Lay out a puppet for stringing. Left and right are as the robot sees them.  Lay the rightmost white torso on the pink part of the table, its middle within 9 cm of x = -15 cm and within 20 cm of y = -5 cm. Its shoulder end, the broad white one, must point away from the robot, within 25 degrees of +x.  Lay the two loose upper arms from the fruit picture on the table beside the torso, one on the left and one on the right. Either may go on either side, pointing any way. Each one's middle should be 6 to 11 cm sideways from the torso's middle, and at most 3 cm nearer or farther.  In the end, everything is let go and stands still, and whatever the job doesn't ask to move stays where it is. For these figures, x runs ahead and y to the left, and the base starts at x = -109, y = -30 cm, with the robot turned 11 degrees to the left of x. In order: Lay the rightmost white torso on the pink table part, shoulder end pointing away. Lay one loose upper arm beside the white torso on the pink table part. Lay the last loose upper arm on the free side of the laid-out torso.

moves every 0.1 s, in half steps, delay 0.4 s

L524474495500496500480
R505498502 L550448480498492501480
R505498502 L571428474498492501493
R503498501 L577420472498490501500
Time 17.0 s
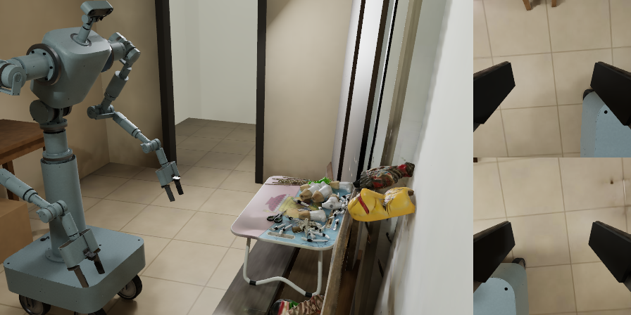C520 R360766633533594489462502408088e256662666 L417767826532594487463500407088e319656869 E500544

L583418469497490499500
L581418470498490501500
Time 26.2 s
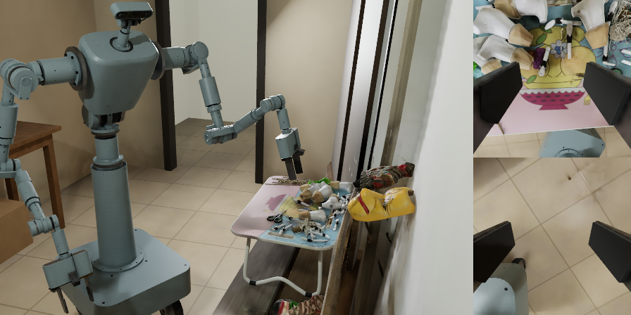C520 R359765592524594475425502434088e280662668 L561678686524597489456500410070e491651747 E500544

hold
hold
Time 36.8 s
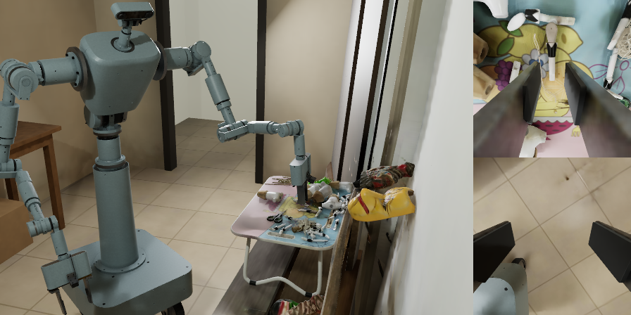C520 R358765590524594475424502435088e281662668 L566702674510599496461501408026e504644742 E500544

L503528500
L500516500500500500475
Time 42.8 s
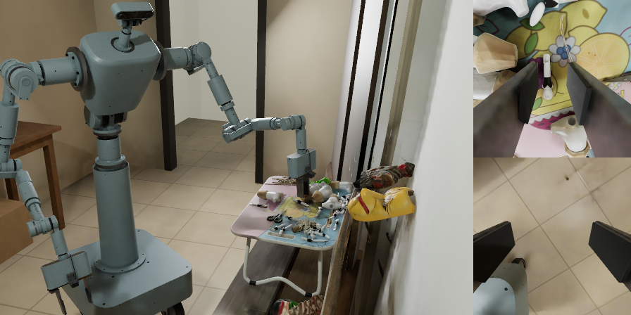C520 R358765590524594475424502435088e281662668 L570699688509599493433501426031e509645757 E500544

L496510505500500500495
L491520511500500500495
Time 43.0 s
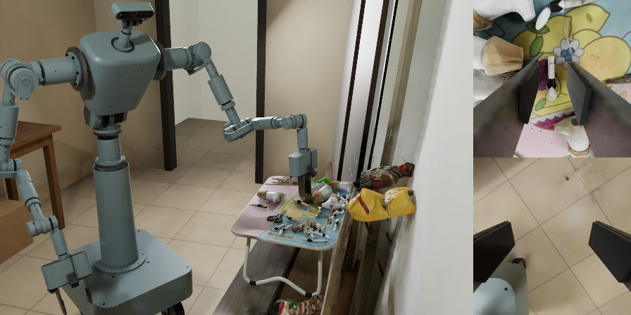C520 R358765590524594475424502435088e281662668 L570699688509599493433501426031e509645757 E500544

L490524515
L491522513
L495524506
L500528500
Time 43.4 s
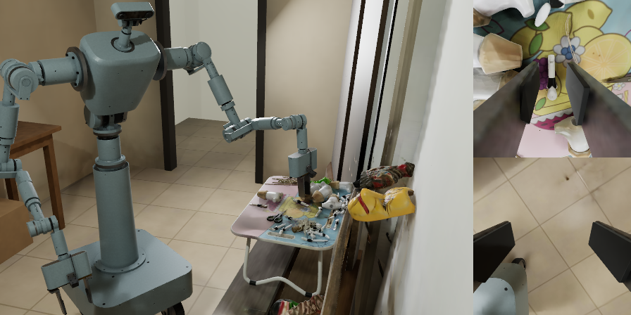C520 R358765590524594475424502435088e281662668 L569701689508600494432501426028e509646758 E500544

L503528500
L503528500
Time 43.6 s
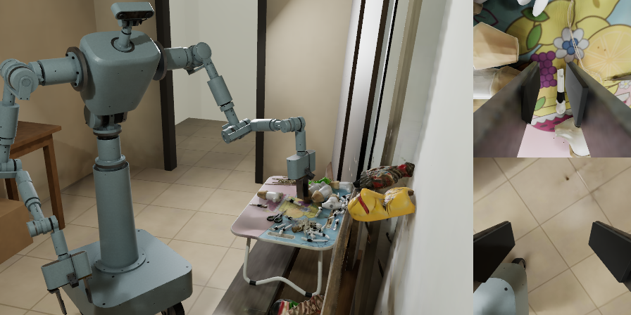C520 R358765590524594475424502435088e281662668 L568703690508600494432501426028e507647759 E500544

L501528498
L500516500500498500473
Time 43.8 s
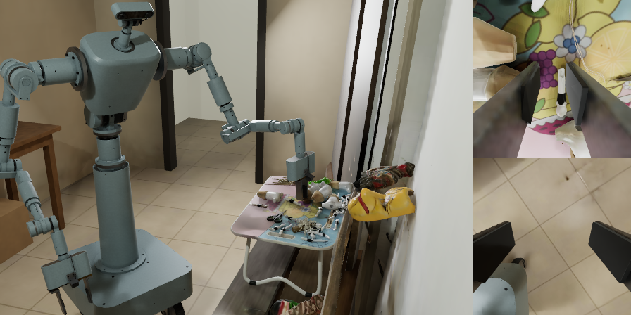C520 R358765590524594475424502435088e281662668 L568705690508599494432501426028e507648760 E500544

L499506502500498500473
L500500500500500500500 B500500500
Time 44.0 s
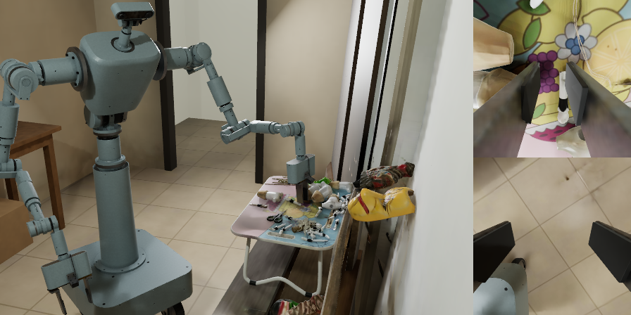C520 R358765590524594475424502435088e281662668 L568709690508599494433501426028e507648760 E500544

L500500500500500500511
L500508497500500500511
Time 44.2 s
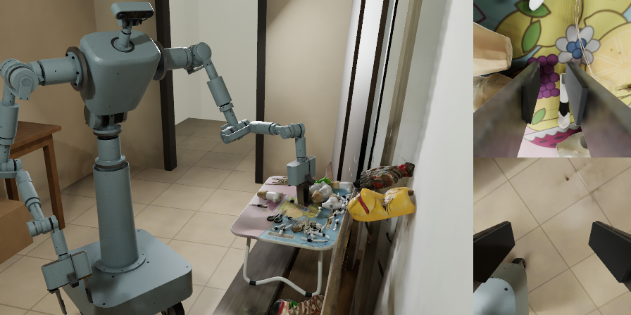C520 R359765590524594475424502435088e281662668 L569708690509599493432501426019e507648760 E500544

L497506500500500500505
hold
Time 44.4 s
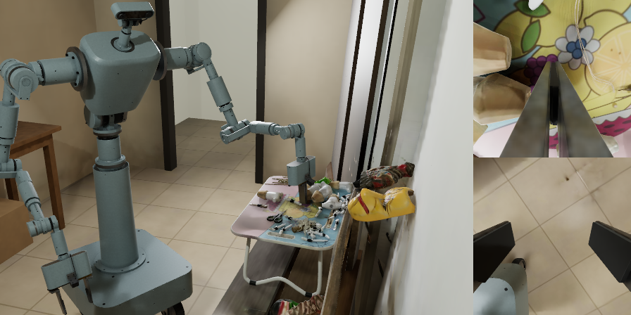C520 R359765590524594475424502435088e281662668 L569709690509599494433501426000e506648760 E500544

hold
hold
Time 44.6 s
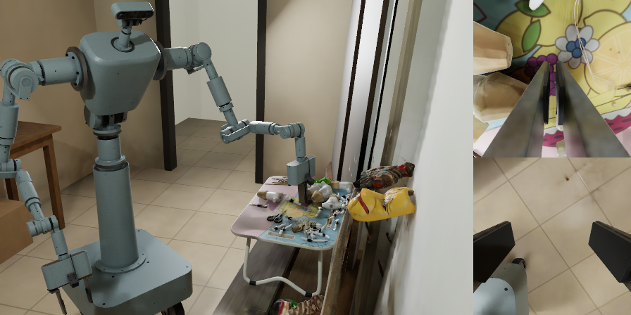C520 R359765590524594475424502435088e281662668 L569709690509599493433501426011e506648760 E500544

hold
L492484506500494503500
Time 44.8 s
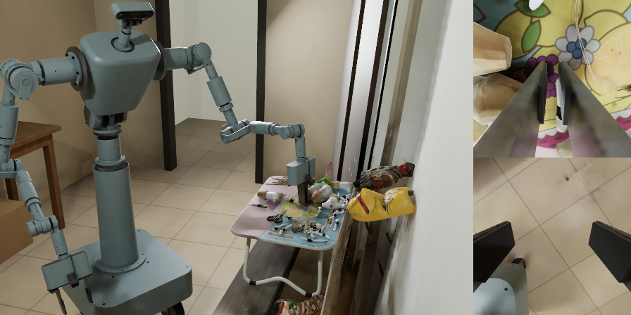C520 R359765590524594475424502435088e281662668 L569709690509599493433501426011e506648760 E500544

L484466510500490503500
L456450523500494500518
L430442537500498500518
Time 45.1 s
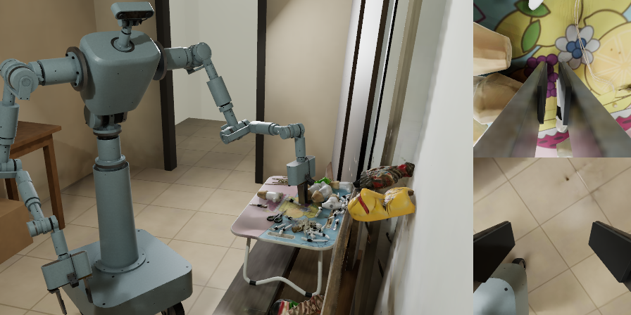C520 R359765590524594475424502435088e281662668 L569709690509599493433501426011e506648760 E500544

L455468524500500500505
L489494506
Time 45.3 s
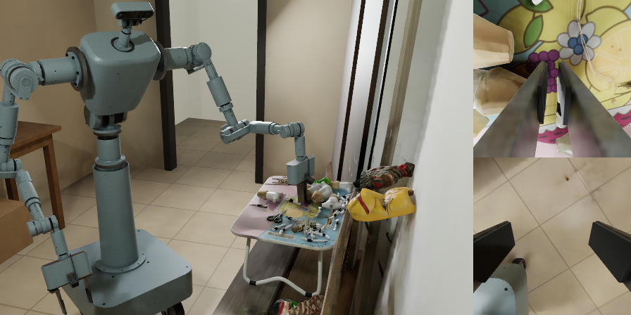C520 R359765590524594475424502435088e281662668 L568706691509599494435501424011e505649761 E500544

hold
hold
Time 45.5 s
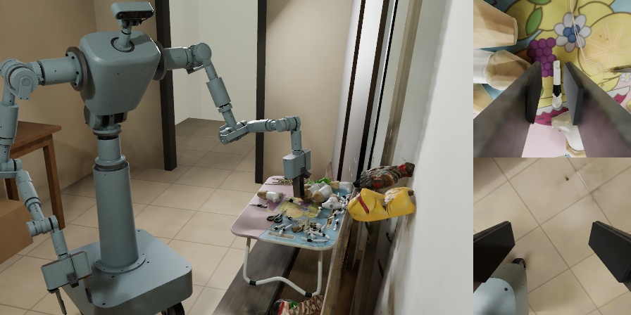C520 R358765590524594475424502436088e281662668 L562701693509599494436501423027e504650762 E500544

hold
L495514503
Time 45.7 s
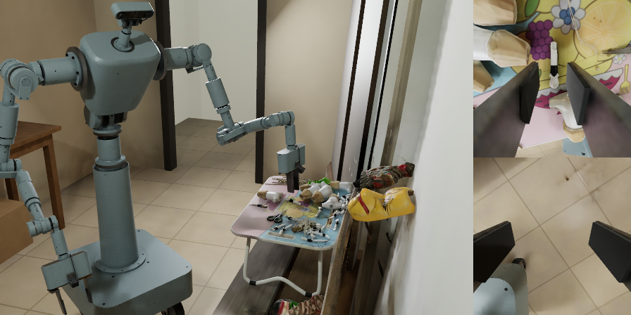C520 R359765590524594475424502435088e281662668 L559698696509599494436501423030e502652764 E500544

L490524505
L489528506499498502500
L489528506
L493520505
